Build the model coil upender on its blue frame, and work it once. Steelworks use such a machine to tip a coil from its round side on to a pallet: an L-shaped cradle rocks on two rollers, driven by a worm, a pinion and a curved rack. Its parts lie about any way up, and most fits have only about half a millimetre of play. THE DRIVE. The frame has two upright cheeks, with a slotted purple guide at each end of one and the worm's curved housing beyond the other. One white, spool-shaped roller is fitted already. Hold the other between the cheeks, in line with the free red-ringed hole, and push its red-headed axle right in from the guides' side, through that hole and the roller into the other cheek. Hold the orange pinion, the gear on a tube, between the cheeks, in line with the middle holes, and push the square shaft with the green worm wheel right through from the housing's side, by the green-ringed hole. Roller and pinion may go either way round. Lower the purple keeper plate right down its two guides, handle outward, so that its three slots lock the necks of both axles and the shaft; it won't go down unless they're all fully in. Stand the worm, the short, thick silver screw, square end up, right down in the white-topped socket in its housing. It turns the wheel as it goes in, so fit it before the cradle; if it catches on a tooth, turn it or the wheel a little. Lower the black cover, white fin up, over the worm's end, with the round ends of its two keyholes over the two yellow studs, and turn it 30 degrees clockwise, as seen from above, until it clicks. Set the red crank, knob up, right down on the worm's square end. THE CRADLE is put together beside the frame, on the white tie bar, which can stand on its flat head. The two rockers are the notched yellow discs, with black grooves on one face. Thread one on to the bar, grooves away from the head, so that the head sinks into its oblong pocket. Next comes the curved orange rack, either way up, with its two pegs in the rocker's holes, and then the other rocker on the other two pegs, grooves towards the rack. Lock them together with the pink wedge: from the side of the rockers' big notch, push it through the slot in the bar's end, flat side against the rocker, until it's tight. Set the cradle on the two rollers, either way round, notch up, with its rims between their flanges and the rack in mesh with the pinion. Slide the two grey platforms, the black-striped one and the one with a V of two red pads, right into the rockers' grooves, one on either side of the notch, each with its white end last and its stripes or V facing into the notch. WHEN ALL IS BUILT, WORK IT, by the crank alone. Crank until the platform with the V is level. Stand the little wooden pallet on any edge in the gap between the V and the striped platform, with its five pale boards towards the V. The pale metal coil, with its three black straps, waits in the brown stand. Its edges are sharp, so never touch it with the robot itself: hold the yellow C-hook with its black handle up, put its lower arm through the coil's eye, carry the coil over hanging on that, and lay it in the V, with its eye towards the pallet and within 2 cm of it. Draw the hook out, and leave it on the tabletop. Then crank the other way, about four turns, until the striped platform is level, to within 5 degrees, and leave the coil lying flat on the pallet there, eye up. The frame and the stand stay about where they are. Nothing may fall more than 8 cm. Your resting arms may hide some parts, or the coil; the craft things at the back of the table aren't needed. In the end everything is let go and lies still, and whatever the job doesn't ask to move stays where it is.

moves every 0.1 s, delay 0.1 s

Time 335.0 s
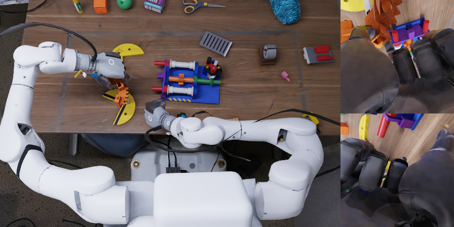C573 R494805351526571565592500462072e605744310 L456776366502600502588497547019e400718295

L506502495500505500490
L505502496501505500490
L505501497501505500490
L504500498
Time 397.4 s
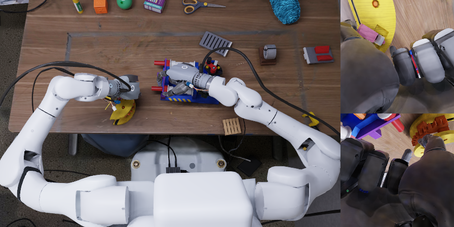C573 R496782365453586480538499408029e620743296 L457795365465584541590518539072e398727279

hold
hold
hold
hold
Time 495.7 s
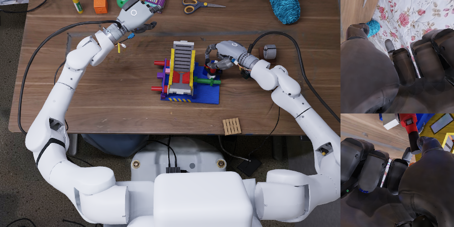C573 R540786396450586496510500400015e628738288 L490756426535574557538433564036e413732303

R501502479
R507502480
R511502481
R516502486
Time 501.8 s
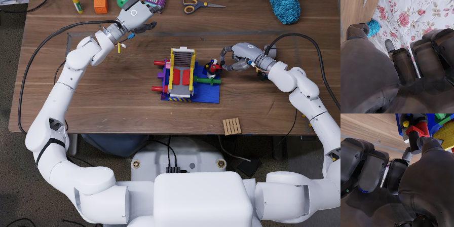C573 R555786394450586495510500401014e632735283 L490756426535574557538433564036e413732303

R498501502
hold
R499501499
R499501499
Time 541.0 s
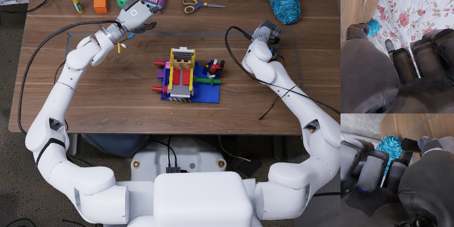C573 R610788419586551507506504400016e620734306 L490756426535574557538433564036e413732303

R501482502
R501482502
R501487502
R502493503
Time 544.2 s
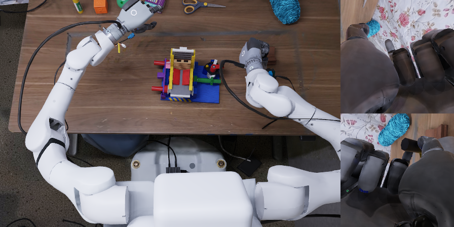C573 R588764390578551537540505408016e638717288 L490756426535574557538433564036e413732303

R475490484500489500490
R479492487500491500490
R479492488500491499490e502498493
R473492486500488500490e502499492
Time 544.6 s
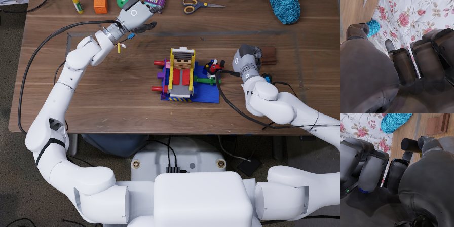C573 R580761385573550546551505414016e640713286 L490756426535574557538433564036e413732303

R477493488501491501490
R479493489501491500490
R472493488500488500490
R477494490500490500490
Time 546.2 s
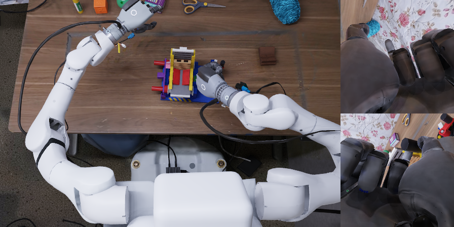C573 R539752369532550581592504461016e635723289 L490756426535574557538433564036e413732303

R475500505500490500490
R468503509500487500490
R474502507500490501490
R479504508500492501490
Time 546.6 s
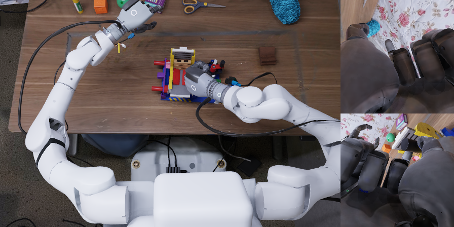C573 R528752371518549585597504476016e631727296 L490756426535574557538433564036e413732303

R479506511500492500490
R480506510499493500490
R484504508499494501490
R488504507499495501490
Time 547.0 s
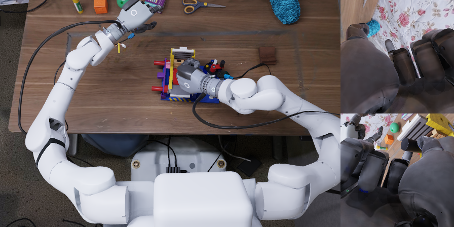C573 R521754374510549586599504486016e627729301 L490756426535574557538433564036e413732303

R490505506499497500490
R491504506500497500490
R491503504
R493503504499498500490
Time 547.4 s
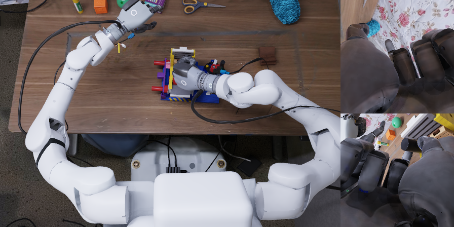C573 R517755377505549587600505491016e624730304 L490756426535574557538433564036e413732303

R492503503499497500490
R493503505
R494503503500498501490
R496502500
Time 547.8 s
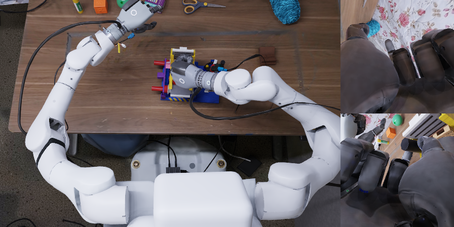C573 R515756378503550587600504494016e622731306 L490756426535574557538433564036e413732303

R498502499
hold
hold
hold
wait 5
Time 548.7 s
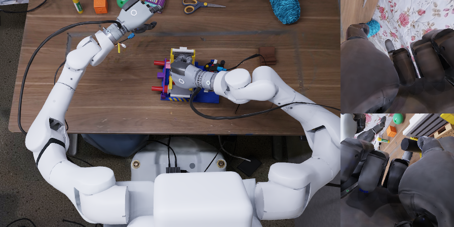C573 R514756379502550587600505495016e622731306 L490756426535574557538433564036e413732303

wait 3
R500505502
R500511505
R500514505
R500514504
R500513503
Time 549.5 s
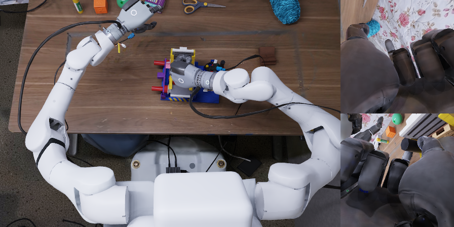C573 R514760381502549587600505495016e622732305 L490756426535574557538433564036e413732303

R500512502
R500509500
R500506500
R500504500
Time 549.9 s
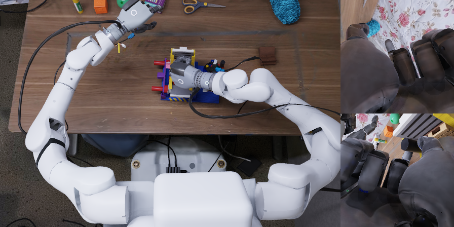C573 R514764382502550587600505495016e621734305 L490756426535574557538433564036e413732303

R501504500
R500504499
R501505499
R501507499
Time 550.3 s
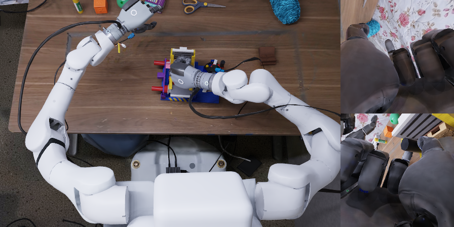C573 R514765382501549587600505495016e621734304 L490756426535574557538433564036e413732303

R501508499
R501509498
R501509498
R502507499
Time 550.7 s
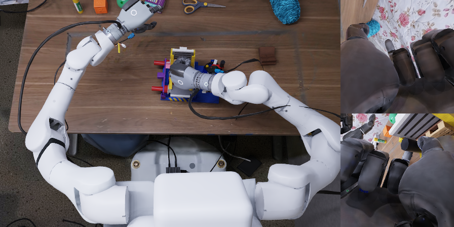C573 R514767382501549587600506495016e621735303 L490756426535574557538433564036e413732303

R502505499
R502503499
R502503499
R502502499
R502502499
R502502499
R502502499
R502502499
R501502499
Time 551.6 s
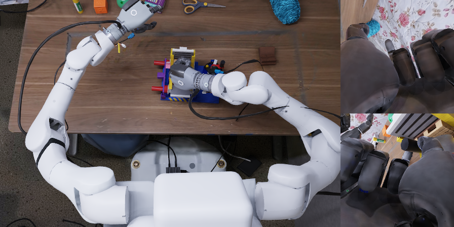C573 R514768382501549587600505495016e621735303 L490756426535574557538433564036e413732303

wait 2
R500502495500501500490
R499502491
R498501489500501500490
R499500491
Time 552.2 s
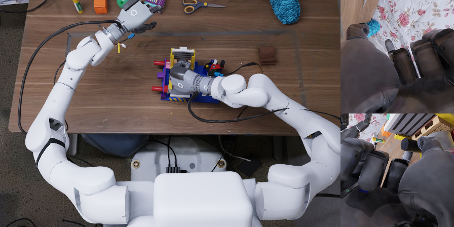C573 R514768379503550587600505494016e622736302 L490756426535574557538433564036e413732303

R498500482
R497499474
R497489474
R498479479
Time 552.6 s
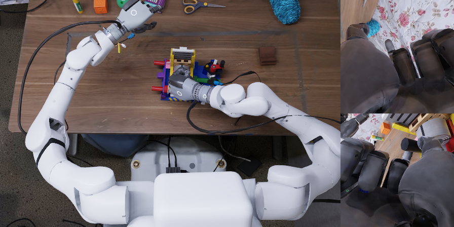C573 R513768371503550587600505494016e623736299 L490756426535574557538433564036e413732303

R506468489502507500490
R513463495502513500490
R521472501502516501490
R529485505502518501490
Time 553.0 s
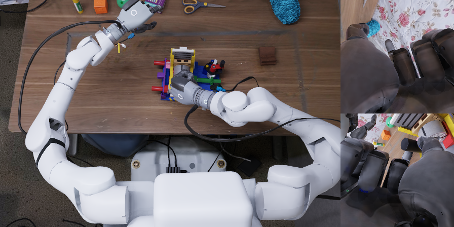C573 R516759366512551585599504484016e624735300 L490756426535574557538433564036e413732303

R533502505500517500490
R532510506499515500490
R531511507499513500490
R531513507500512500490
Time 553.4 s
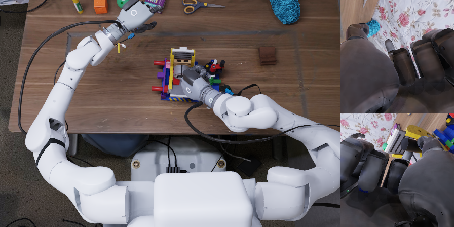C573 R530758369533550580591505459016e626736295 L490756426535574557538433564036e413732303

R532514508500512500490
R532517507499512500490
R521511505500508500490
R521512505500508500490
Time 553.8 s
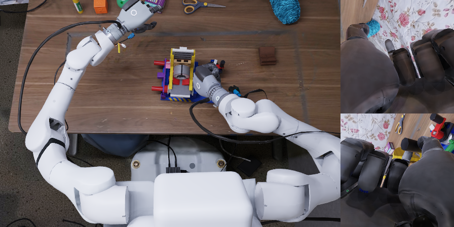C573 R542763373546550574583505445016e629736288 L490756426535574557538433564036e413732303

R527514507500510500490
R532518509499511500490e506496487
R520512505499507500490
R520513506500507500490
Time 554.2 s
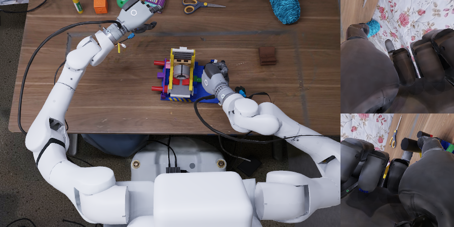C573 R551768376554550567576505435016e631736284 L490756426535574557538433564036e413732303

R525518508500508500490
R530524508499509500490
R519514505499506500490
R518515506499505500490
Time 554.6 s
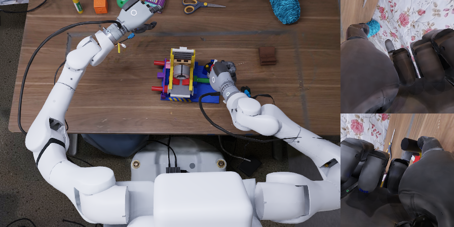C573 R560775379561550561569505427016e632736280 L490756426535574557538433564036e413732303

R523518509500507500490
R530523510500508500490
R517516506500505500490
R518517506500505500490
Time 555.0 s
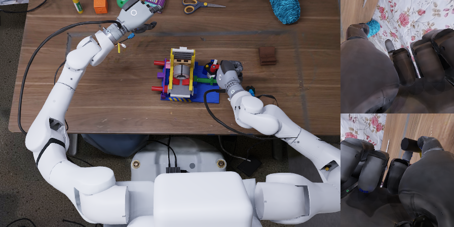C573 R568782383566550556562505422016e632737278 L490756426535574557538433564036e413732303

R521521508500505501490
R526527509499506500490
R517517505499504499490
R511517504499503500490
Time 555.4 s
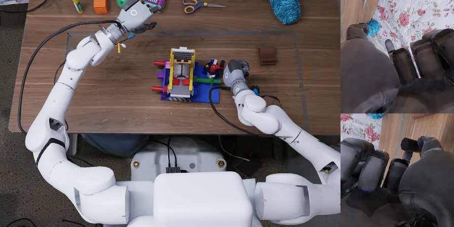C573 R577789386570550551557505418016e632738276 L490756426535574557538433564036e413732303

R510518505500503501490
R511520504
R508517502500502500490
R505511501
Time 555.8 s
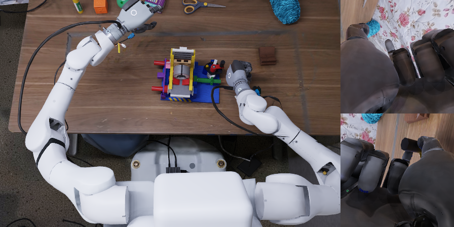C573 R581796388571550549554505416016e631740275 L490756426535574557538433564036e413732303

R501510500
R500509501
R499510500
R499509500
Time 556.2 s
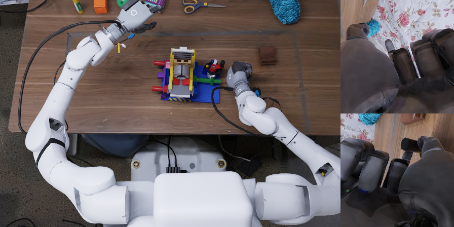C573 R582799388572550548553505415016e630741275 L490756426535574557538433564036e413732303

R499508500
R499505500
R499505500
R499506500
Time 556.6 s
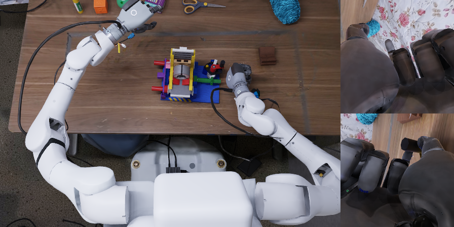C573 R582802388572550548553505415016e629742274 L490756426535574557538433564036e413732303

R500505500
R499502500
hold
hold
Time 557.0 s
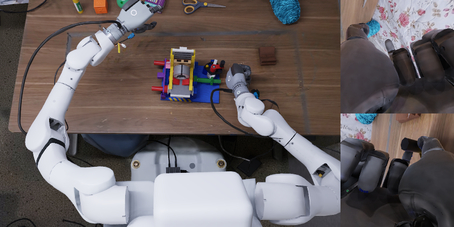C573 R582803388572550548553505415016e629743274 L490756426535574557538433564036e413732303

R499500500500500500514
R500500500500500500507
R500500500
hold
hold
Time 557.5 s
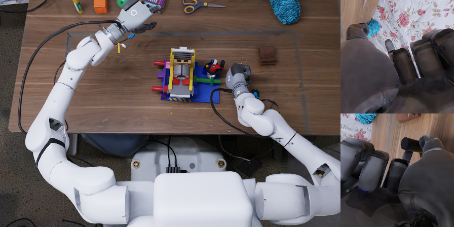C573 R582803388572550548553505415020e629743274 L490756426535574557538433564036e413732303

hold
R500500500500500500513
R500500500500500500513
R500500500500500500507
hold
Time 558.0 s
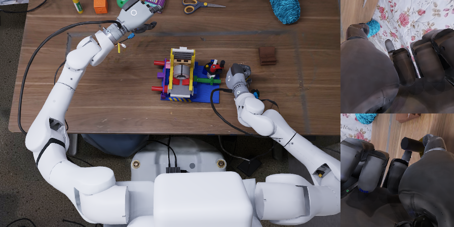C573 R582803388572550548553505415030e629743274 L490756426535574557538433564036e413732303

hold
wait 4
R496494498
R493488496
R486475493
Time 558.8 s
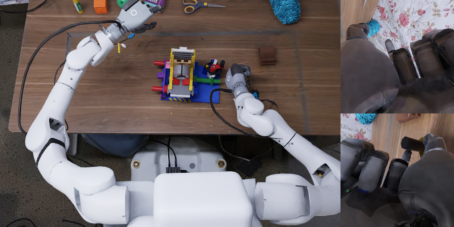C573 R581802387572550548553505415031e629743274 L490756426535574557538433564037e413732303

R483465491
R487475496
R495489501
R501498500
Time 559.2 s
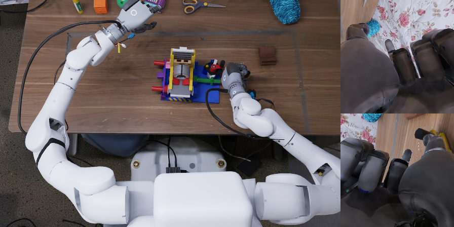C573 R576793384572550548553505415031e629742275 L490756426535574557538433564037e413732303

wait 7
R498495502499502508500
R496489503498503515500
R499483506499504517500
R499484506499504517500
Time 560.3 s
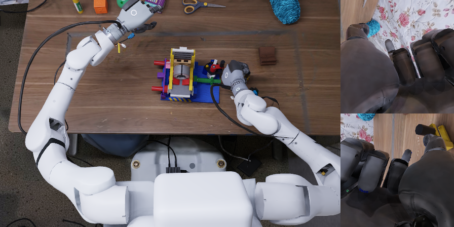C573 R574791384565562544550509414031e631740275 L490756426535574557538433564037e413732303

R499487505499504517500
R499488505499504517500
R501489505498504517500
R501490505498505517500
